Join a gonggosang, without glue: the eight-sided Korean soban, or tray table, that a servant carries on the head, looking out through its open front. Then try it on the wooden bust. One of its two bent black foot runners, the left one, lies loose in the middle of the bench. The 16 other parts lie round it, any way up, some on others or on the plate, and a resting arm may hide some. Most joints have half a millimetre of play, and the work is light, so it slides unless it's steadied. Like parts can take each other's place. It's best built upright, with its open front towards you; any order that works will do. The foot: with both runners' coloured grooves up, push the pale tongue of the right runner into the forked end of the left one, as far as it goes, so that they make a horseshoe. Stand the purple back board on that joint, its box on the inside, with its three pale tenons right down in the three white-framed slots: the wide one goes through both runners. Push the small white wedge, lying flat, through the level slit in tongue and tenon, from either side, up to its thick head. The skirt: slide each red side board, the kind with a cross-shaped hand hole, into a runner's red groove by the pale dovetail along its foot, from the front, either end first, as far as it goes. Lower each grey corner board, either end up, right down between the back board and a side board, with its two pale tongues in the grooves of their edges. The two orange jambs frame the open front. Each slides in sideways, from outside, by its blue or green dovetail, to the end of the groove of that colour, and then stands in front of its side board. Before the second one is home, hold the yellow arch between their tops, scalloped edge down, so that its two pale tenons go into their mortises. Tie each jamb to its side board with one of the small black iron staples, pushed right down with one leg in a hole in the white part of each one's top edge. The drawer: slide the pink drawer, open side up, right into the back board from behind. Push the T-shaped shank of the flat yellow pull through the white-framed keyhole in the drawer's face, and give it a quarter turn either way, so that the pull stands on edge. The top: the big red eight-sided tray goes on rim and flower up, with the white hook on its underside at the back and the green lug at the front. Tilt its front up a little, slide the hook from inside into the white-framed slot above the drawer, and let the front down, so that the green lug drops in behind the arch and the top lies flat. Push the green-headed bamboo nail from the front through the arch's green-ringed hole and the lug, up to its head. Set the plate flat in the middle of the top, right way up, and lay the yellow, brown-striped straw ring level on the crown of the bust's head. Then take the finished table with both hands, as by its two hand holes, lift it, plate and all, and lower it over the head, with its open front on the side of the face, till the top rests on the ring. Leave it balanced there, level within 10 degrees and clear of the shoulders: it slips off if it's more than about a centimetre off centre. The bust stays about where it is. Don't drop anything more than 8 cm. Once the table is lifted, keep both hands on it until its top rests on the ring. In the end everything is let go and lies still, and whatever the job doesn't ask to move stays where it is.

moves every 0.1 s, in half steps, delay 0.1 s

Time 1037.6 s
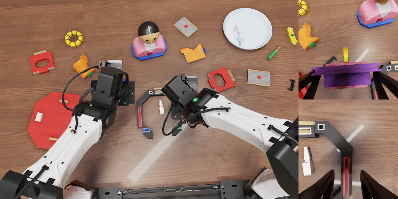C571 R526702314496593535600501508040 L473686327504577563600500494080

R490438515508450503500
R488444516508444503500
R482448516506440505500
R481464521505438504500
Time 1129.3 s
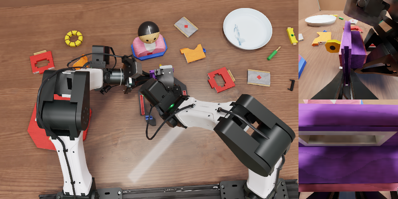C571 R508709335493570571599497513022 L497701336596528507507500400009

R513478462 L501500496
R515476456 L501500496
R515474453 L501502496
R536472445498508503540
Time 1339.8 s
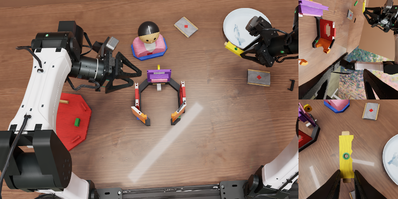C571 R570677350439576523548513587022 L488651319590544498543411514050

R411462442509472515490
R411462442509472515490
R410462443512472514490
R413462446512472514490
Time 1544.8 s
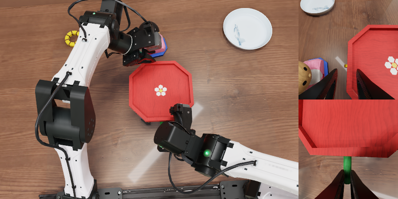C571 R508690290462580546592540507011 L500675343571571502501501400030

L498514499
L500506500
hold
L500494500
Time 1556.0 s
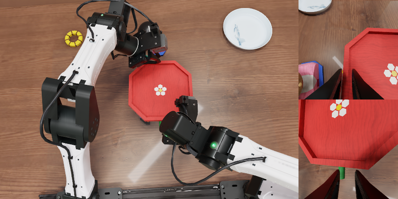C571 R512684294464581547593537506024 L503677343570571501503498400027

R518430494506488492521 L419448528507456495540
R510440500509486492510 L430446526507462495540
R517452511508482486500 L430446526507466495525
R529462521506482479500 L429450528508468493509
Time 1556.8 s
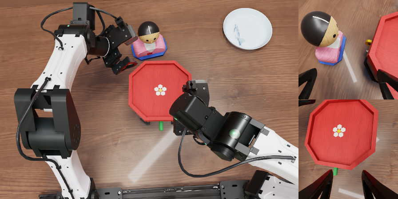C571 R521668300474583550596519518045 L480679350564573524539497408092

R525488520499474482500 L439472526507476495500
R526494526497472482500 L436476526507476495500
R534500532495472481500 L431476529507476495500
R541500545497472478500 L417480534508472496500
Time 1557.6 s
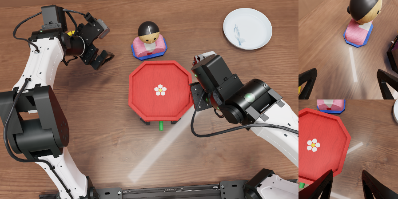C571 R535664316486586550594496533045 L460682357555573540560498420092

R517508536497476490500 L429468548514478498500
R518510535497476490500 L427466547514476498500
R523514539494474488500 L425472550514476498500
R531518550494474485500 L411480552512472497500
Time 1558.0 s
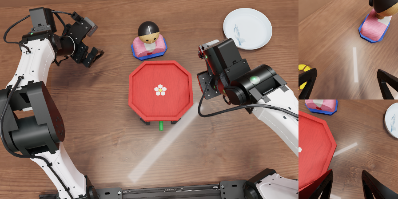C571 R541665325491586550591488539045 L450684362550573547570499428092

R517514534495478491500 L429478541510478497500
R515516532493476492500 L431480542510476497500
R519516541495476491500 L429480548513474500500
R530522552494476488500 L413486551513468500500
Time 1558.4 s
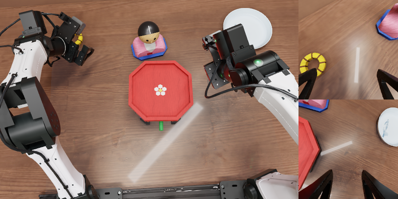C571 R548667334495588548587480545045 L440688366543573553578499437092

R515520530493480492500 L430482539510474497500
R515522532493478492500 L438496530505474497500
R518522542493476492500 L442506531505470497500
R529528554493476489500 L438522527502466497500
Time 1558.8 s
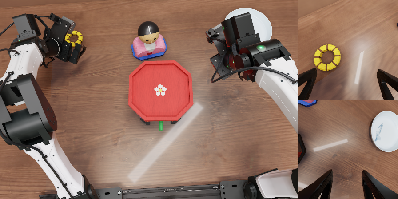C571 R554670342500589546582473551045 L431693370536573558586499449092

R533536552490476487500 L444526516499468494500
R533536552490476484500 L454526510498472496500
R535534556490476484500 L464516513501476496500
R520524536493480489500 L472500513502482497500
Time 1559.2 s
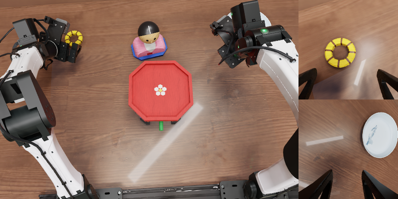C571 R561675351504590543575468558045 L425699372528574562592499460092

R524530534492478488500 L486492517504488498500
R526536538487476487500 L499486524506494499500
R532542546484476485500 L505484529507498501500
R535552543481474482500 L502480527508498499500
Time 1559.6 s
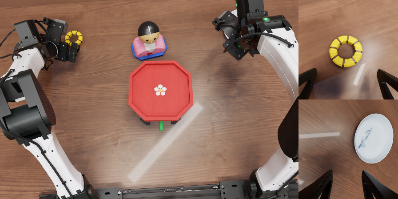C571 R568680361510591540566464566045 L423702373523574563595498468092

R529548538481472485500 L502472527510500500500
R522544533483474486500 L497464526512500502500
R514534521486478492500 L494464523512500502500
R507530513486480492500 L494464523512500502500
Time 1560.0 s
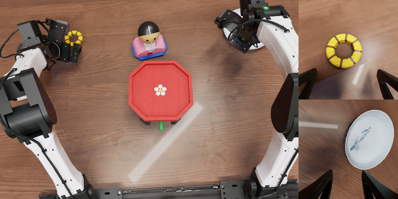C571 R574687369515593535554463575045 L424704374523575562595498468092

R504528511487482494500 L494464523511500499500
R504528511487482494500 L497466520510500500500
R499526502488488498500 L498470519510502500500
R497526495490492503500 L500478513506502499500
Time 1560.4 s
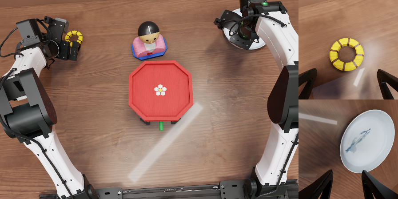C571 R576690373518593532546463581045 L423702375522574564595499469092

R493524492492494507500 L501484506
R496528492494496508500 L500490503
R496532492493496509500 L502496497
R492538488490496510500
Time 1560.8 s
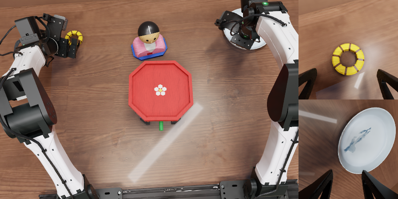C571 R577691373519593532544463582045 L423700377522572566595500468092

R488542486490496510500
R486536486490496510500
R485530483491498511500
R484530482490498510500
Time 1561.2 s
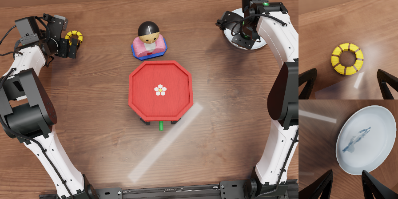C571 R579692374519593532543463582045 L423700377523572565595499468092

R484530482490498510500
R484530482490498510500
R484528482491498511500
R485526483493498509500
R488522483492498507500
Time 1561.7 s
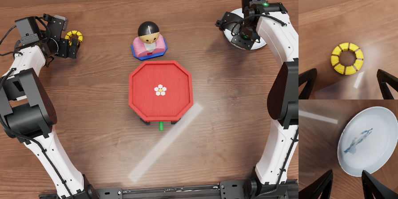C571 R578694374517594531544465583045 L423700377523572565595499468092

R493514489495500503500
R497506495
R499504494
R500502497
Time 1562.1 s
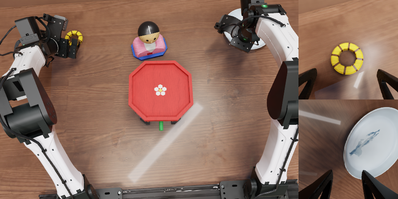C571 R577695372514595529544468584045 L423700377523572565595499468092

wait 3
R493516502 L502508514
R488530506 L506518525
R491530505 L503518525
R498530506 L509538525
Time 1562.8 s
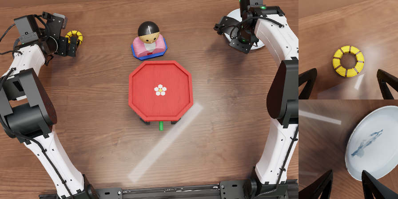C571 R577698372514595528545469584045 L423697378523571567595500467092

R501524511 L509558520
R503520512 L508568519494498498500
R505522509 L506566518494498498500
R505520509 L503558518494498498500
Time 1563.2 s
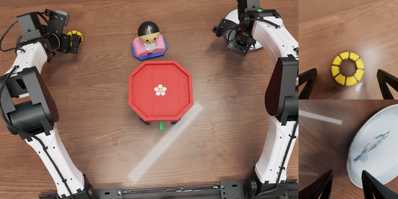C571 R577703373514595528545469584045 L425699381523570567594501466092

R504518508 L503552518494498498500
R502514507 L503550515496498499500
R502514507 L504554514493498499500
R504514508 L506558515493496499500
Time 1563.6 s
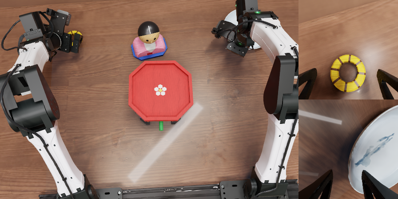C571 R577705374514595527545469584045 L425700383524570568594501466092

R505512507 L503554512493496499500
R503508505 L502552507493496499500
R503502505 L499546504494496498500
R503500505 L499546504494496498500
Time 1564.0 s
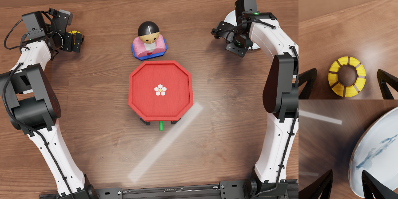C571 R577707374514595527545469584045 L426702384524570567594501466092

R503500505 L499546504496496499500
R503500505 L499546504496498499500
R505500504 L501542498493498499500
R504500501 L501526498
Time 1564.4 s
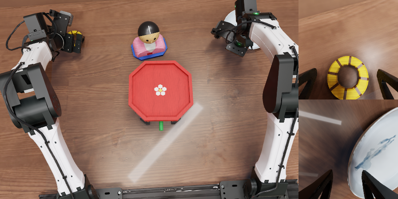C571 R577707375514595528545469584045 L425705385523571567594500467092

L500506503
L499496504
hold
hold
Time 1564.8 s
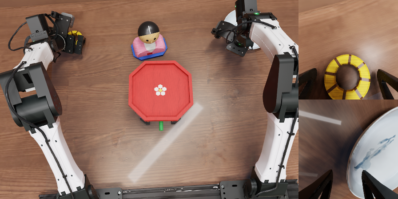C571 R577707375514595528545468584045 L426707385523571566595500467092

L500504497
L500504497
L500504497
L500504497
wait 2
R500500500500500500460 L501502498500500500460
R500500500500500500460 L500502497500500500460
R500500500500500500478 L500502497500500500460
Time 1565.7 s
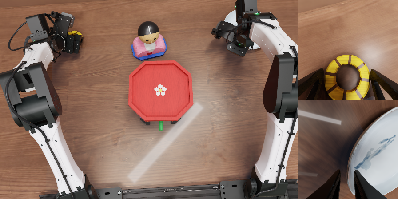C571 R577707375515595528544468584014 L426707385523571566595500467069

R498500499500500500495 L501502498500500500460
R498500499500500500495 L500502497500500500460
R498500499500500500495 L501502498500500500460
hold
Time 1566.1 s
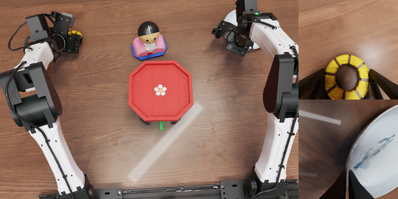C571 R577707375515595529544468584006 L425707385523571566595500467067

hold
hold
L501504496
L501504496
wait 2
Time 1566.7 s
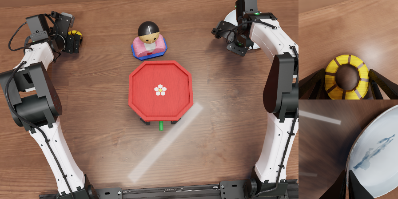C571 R577707375515595529544468584006 L425707385523571566595500467067

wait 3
R498464509506500499495 L501476496
R498428519510500500495 L501452496
R498410519510500500495 L501434496
R499394524514500501495 L499416502
R477400513515488504495 L496418512510500503490
R454404497513476506495 L494420521515500504490
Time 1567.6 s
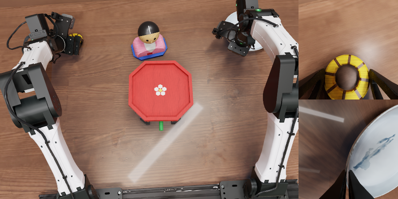C571 R577705372515596523544472585006 L427706382524575562594496467067

R448392482513468506495 L491422524516500505490
R446390468513464506495 L491424524515500504490
R444394461513462503495 L491424524515500504490
R445400454513462503495 L491422524516500505490
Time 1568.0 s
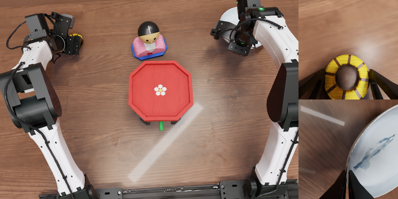C571 R572695368510596526534472590006 L427706382524575561594496467067

R456420468512470502495 L493430522515500504490
R453426465510472503495 L495450516510500503490
R450430457510470503495 L498480506
R456436465510476503495 L501506498
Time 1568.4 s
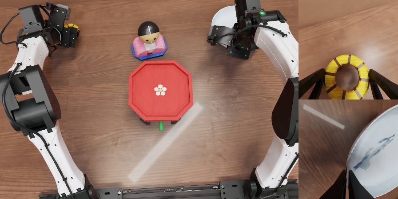C571 R567689361506596528522471593006 L426696385523571567594501467067

R450430463512474504495 L516516480491500498490
R449432455512474504495 L530514465487500497490
R456440462510478503495 L530514465488500496490
R451438459512476504495 L547498463491502498490
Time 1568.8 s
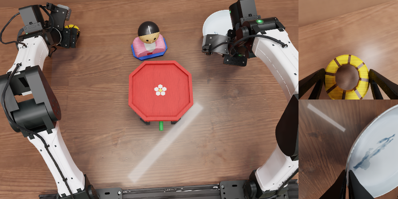C571 R559684352501596529509471595006 L427695383523572565594500467067

R448440453510476503495 L560488463493502499490
R456446460509480505495 L550492469493502499490
R451444459511478506495 L558488469493502499490
R450446450509476505495 L560492463491500498490
